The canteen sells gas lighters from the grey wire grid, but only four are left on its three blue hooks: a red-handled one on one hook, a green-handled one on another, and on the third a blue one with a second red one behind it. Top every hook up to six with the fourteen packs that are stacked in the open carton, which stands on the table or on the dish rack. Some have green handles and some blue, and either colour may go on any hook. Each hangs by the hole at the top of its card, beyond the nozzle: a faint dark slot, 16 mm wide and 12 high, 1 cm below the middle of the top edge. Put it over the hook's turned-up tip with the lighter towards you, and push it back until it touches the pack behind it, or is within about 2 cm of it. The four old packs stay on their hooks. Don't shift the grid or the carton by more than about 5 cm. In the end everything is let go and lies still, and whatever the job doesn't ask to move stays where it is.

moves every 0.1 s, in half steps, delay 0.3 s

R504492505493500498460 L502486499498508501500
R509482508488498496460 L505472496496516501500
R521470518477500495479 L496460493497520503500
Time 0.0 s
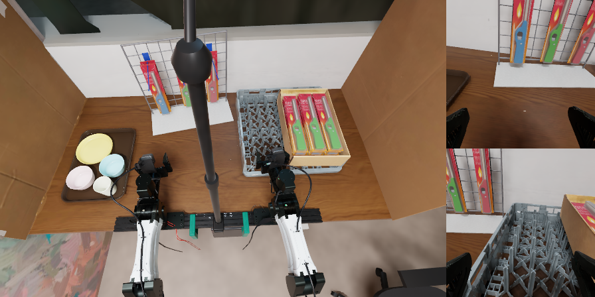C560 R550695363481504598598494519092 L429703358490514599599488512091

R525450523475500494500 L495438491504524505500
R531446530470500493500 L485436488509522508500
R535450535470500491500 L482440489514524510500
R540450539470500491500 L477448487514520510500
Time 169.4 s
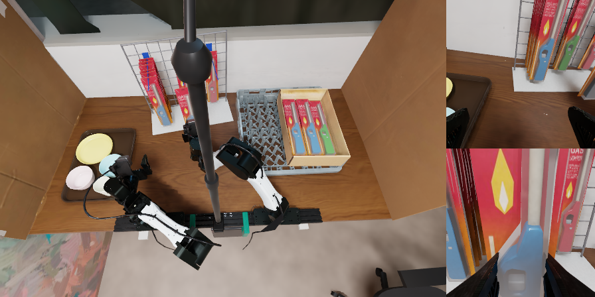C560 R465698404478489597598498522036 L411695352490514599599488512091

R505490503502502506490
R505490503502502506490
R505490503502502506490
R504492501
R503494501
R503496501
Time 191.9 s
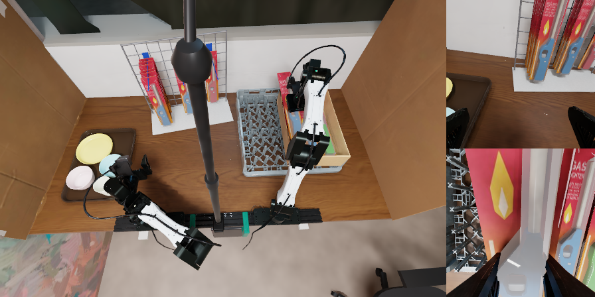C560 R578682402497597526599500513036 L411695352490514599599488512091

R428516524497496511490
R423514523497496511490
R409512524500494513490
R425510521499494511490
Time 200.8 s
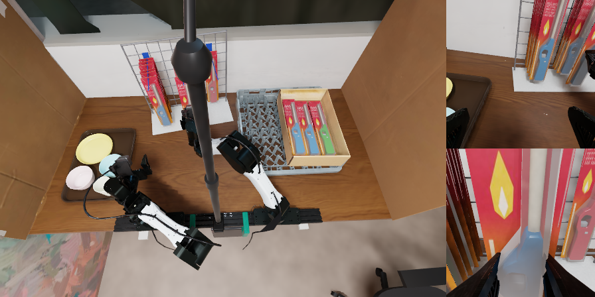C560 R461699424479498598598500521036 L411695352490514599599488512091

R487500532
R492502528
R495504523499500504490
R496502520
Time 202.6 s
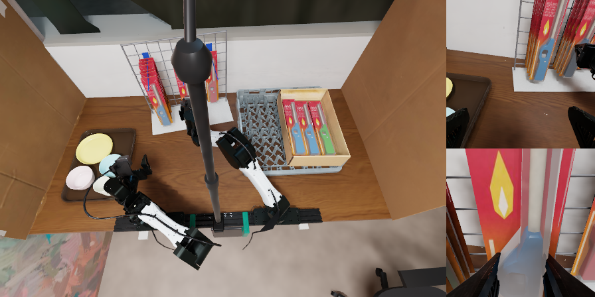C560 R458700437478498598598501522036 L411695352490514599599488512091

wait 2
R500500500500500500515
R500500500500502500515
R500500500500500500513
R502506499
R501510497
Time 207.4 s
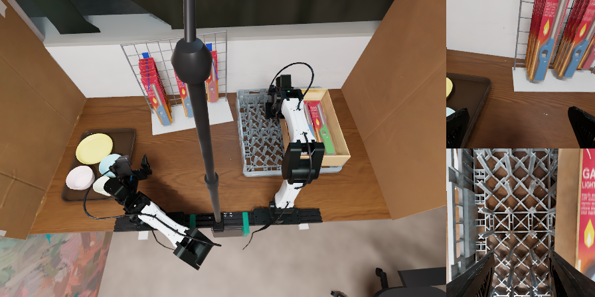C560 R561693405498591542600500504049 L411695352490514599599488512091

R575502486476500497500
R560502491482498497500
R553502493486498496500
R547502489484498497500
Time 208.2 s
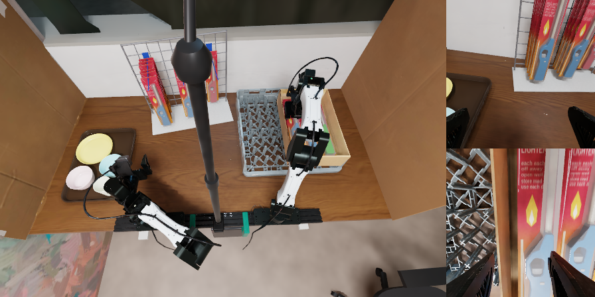C560 R582695401501598519600499501049 L411695352490514599599488512091

R520498491492500496500
R520498489493502498500
R520500491491502499500
R520502489491502499500
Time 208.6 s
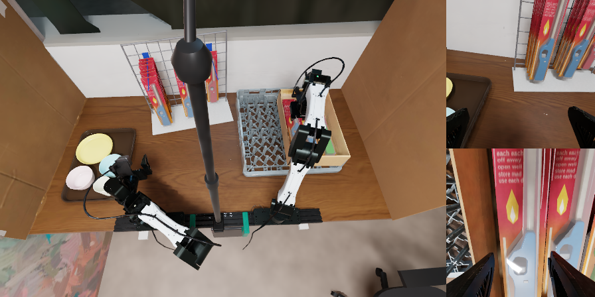C560 R588696401501599513600499500049 L411695352490514599599488512091

R520502489491502499500
R518502490491502499500
R514500491493502498500
R508498493
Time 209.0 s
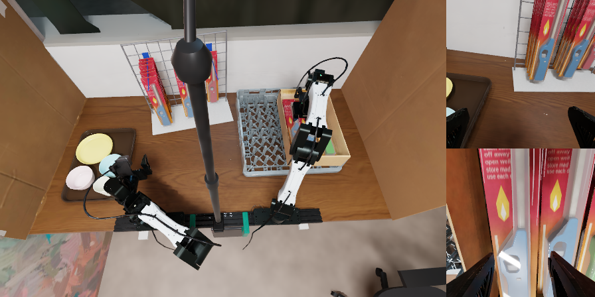C560 R591697400501600509600500498049 L411695352490514599599488512091

R504496494
R504496494
R503496495
R504498492
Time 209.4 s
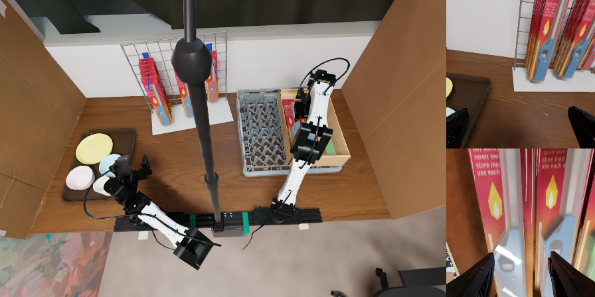C560 R592697399500600507600500497049 L411695352490514599599488512091

R503498497
hold
hold
hold
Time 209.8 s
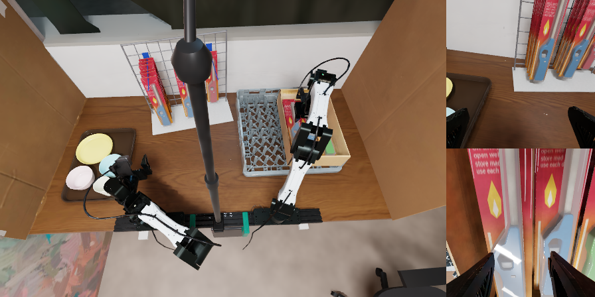C560 R593697399501600506600499497049 L411695352490514599599488512091

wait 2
R488512489497498503505
R477524480491496505505
R470534474489494506500
R472532478493494504500
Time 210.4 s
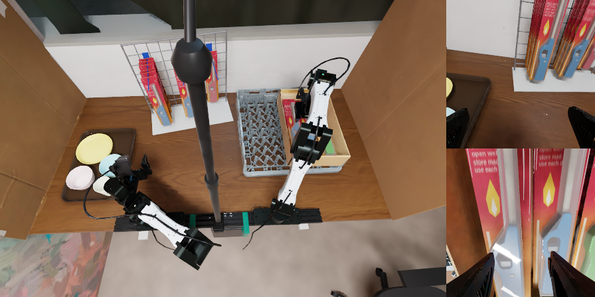C560 R593697399501600506600499497050 L411695352490514599599488512091

R475514483496494501500
R479494488
R482488491
R484488490
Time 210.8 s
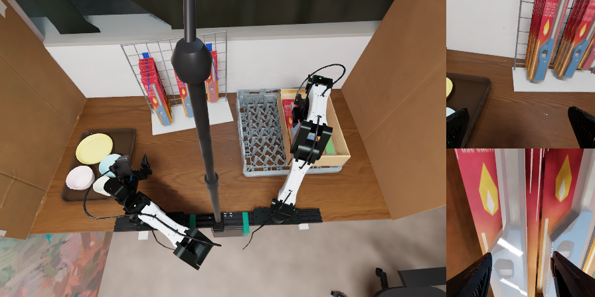C560 R592704396499600499600501498054 L411695352490514599599488512091

R484488490
R484488490
R487490494
R494492496
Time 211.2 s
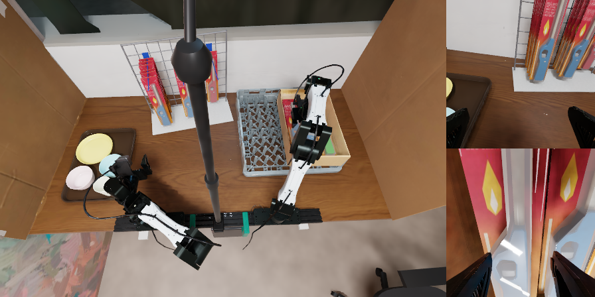C560 R591704396499600498600501499054 L411695352490514599599488512091

R497508497
R499524498
R499530498
R499530498
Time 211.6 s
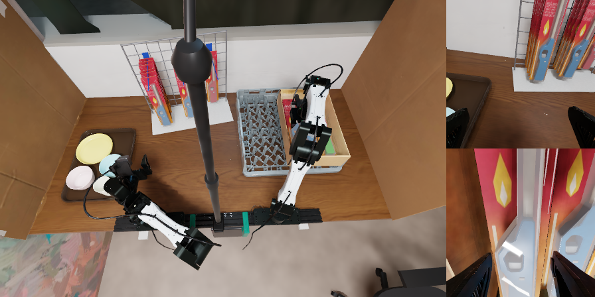C560 R589703395499600499600501500054 L411695352490514599599488512091

R500518500
R500508500
R501502502503500501489
R501500502503500501489
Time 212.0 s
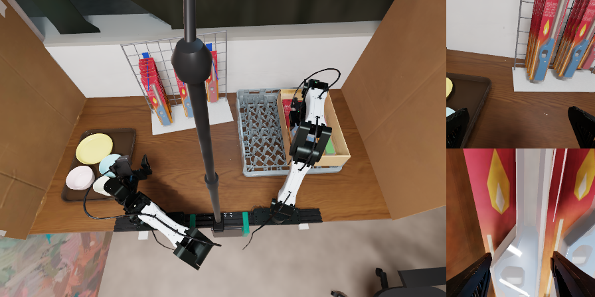C560 R589708394499600499600501500054 L411695352490514599599488512091

R501500502503500501494
hold
hold
hold
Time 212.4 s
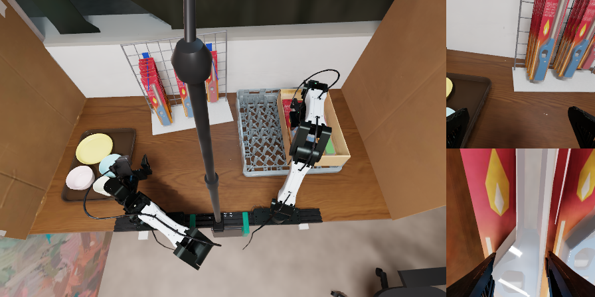C560 R589708394499600499600501500044 L411695352490514599599488512091

R500500500500502500460
R500500500500502500460
R500500500500502500465
R500500500500502500465
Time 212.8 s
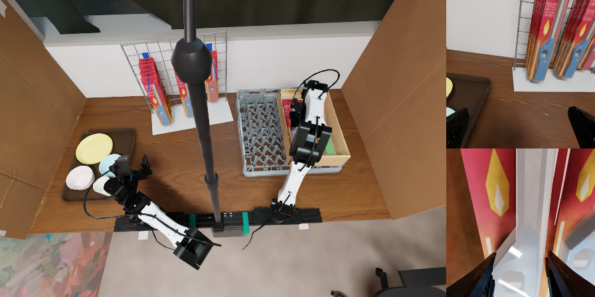C560 R589708395499600499600501500040 L411695352490514599599488512091

R500500500500502500465
R502490506496502501490
R503480509492500503490
R505458515498500501490
R506452519
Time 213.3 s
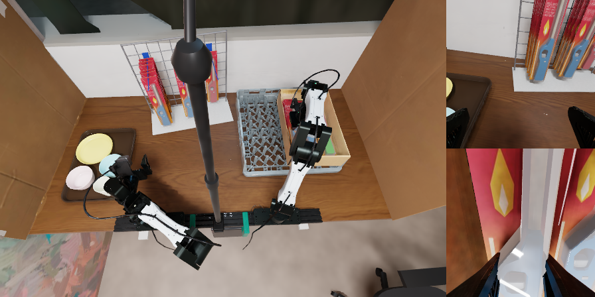C560 R589708394499600499600501500036 L411695352490514599599488512091

R503442509511502496490
R501434508523502492490
R493434504527506493490
R485426501533510491490
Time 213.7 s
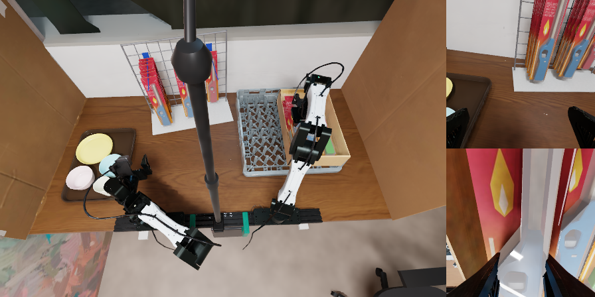C560 R589700394499600498600501500036 L411695352490514599599488512091

R458432499535510491490
R431440502535508492490
R417450502534506493490
R420456501534508493490
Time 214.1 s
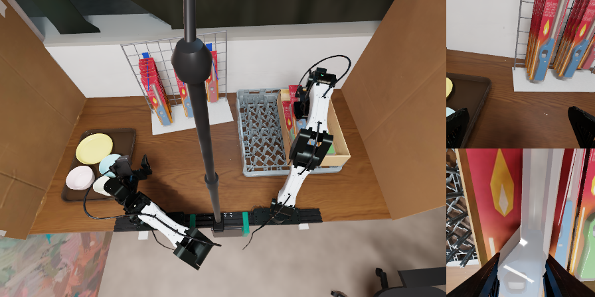C560 R588689395504599515600496498036 L411695352490514599599488512091

R437470500527510493490
R437478500527510493490
R434484503530508494490
R446490501523508494490
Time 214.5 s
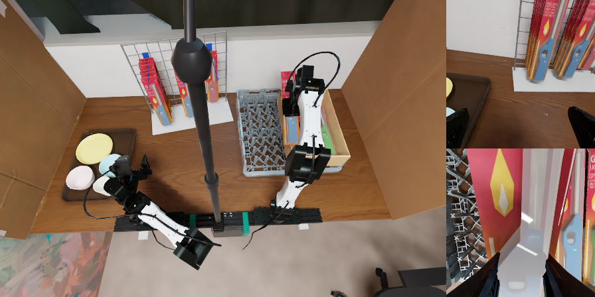C560 R574679396507593537600493498036 L411695352490514599599488512091

R446496501528506495490
R441502507535506492490
R430508504539504491490
R429508502541504491490
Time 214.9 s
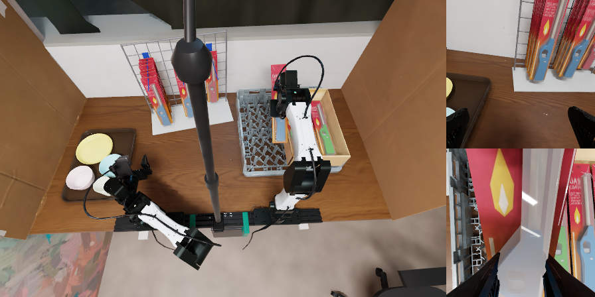C560 R562676397509584553600491498036 L411695352490514599599488512091

R435512502541506491490
R437514502541506491490
R437518502539506489490
R437518502539506489490
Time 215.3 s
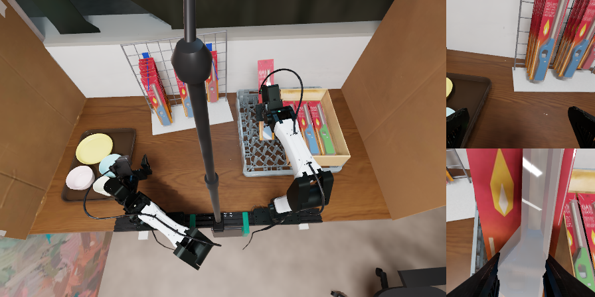C560 R547676399508567574599489499036 L411695352490514599599488512091

R464516499524508490490
R466522501519508487490
R456522508523506488490
R449530506518502485490
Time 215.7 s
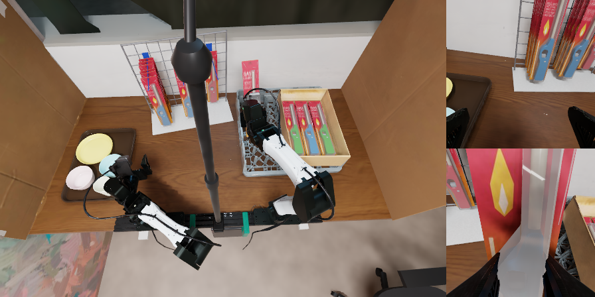C560 R533678400506546589599487500036 L411695352490514599599488512091

R445546506515500482490
R437542506520500485490
R446534503515500487490
R448544501512500485490
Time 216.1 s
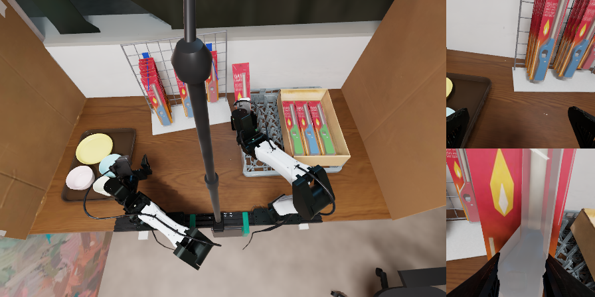C560 R524678401505531595599487499036 L411695352490514599599488512091

R441542505515500489490
R444544504511500488490
R440554503506498487490
R436550504510498492490
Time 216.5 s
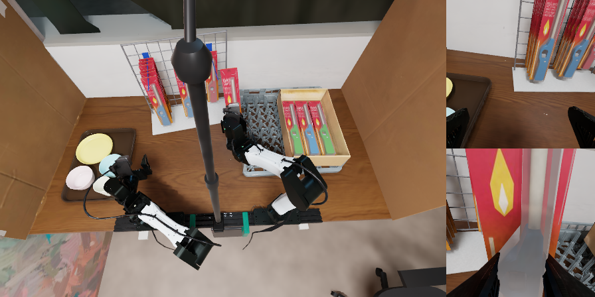C560 R513680401502516599599487501036 L411695352490514599599488512091

R432550504511496494490
R426552506509494495490
R421544509508492499490
R411536513509490503490
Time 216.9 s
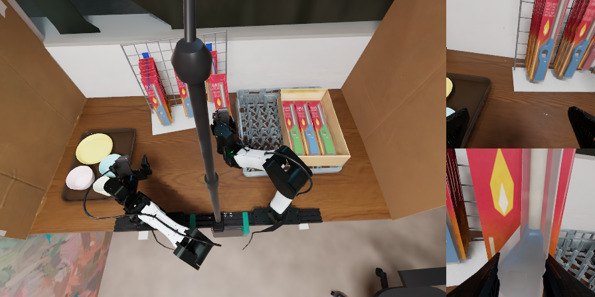C560 R502684402498506600599489503036 L411695352490514599599488512091

R427518514508494504490
R428522511503492503490
R426532512499490504490
R419542510497486505490
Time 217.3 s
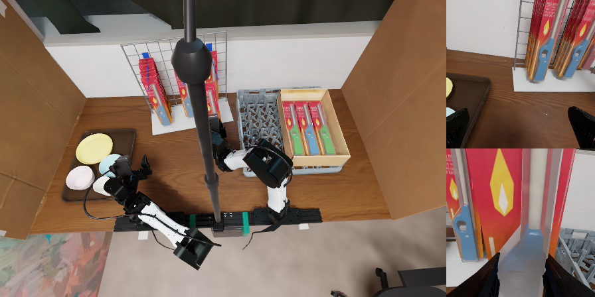C560 R490691402492501600599490508036 L411695352490514599599488512091

R429538509497488505490
R432522510502488512490
R432506512504490518490
R434502511504490518490
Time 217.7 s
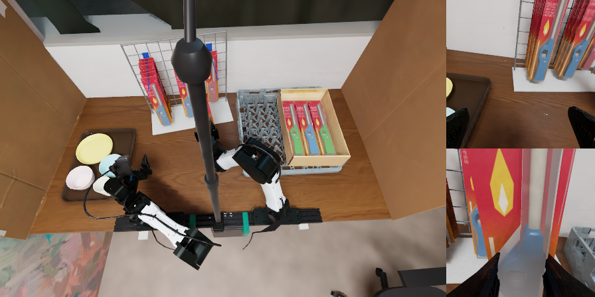C560 R481697403488502599599489513036 L411695352490514599599488512091

R442504509503490516490
R450504508503492514490
R456506506502494512490
R462506506501494510490
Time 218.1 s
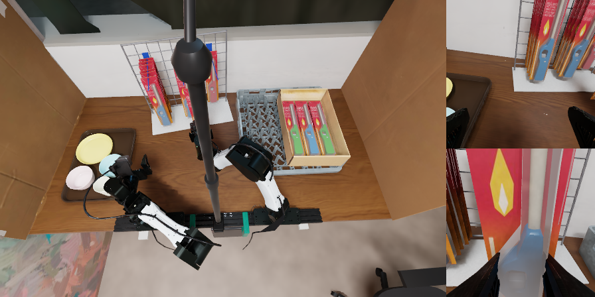C560 R474698404484499599599495516036 L411695352490514599599488512091

R462504506501494508490
R462500506500494506490
R460498505499494504490
R463502504
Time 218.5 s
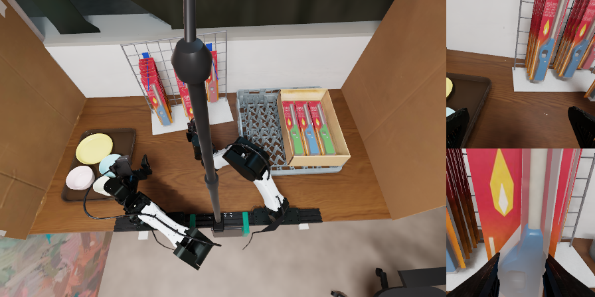C560 R471698405482498598598498518036 L411695352490514599599488512091

R470504504
R474508504
R476508504
R476508504
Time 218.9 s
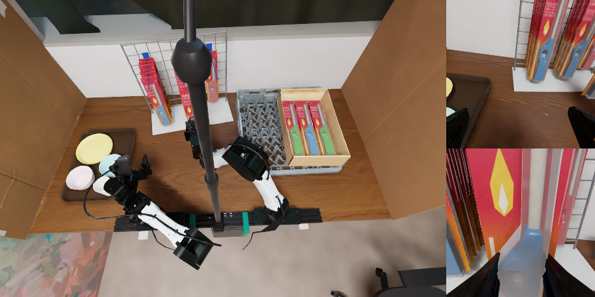C560 R468697405481498598598499519036 L411695352490514599599488512091

R476508504
R480510503
R488508502
R494502502
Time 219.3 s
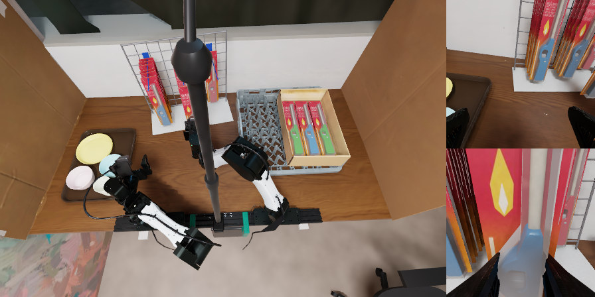C560 R467697405480497598598500520036 L411695352490514599599488512091

hold
hold
hold
hold
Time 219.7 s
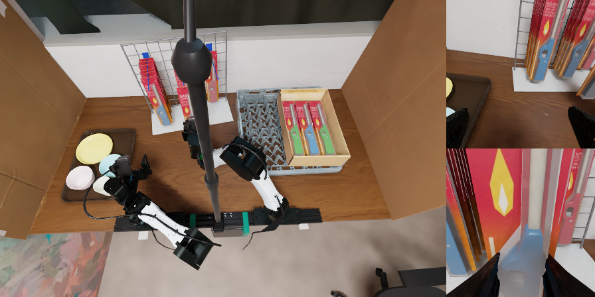C560 R465698405479498598598500521036 L411695352490514599599488512091

hold
R498500507
R496500514
R495500516
R499502517
R502502518
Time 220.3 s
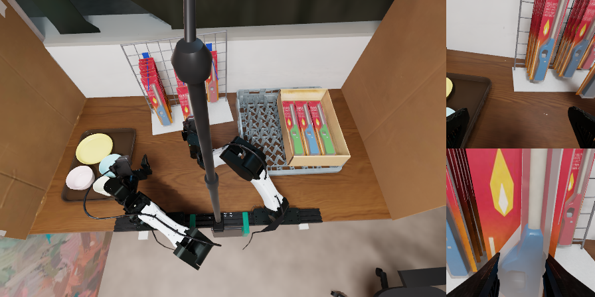C560 R464698406479498598598500521036 L411695352490514599599488512091

R504502520
R508502523
R511502520
R511502515
